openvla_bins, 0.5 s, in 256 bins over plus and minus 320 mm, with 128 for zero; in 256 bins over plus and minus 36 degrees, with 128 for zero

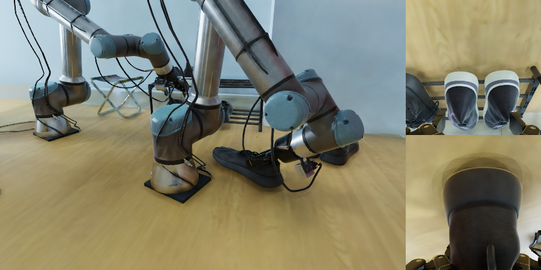R 172 81 776, -49 32 81, -79 24 -57, 67. L -124 -188 1124, 19 48 86, -95 -11 28, 87. Camera 426, -1 -93 -38

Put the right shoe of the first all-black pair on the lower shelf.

128 121 131 132 131 129 79 128 128 128 128 128 128 255
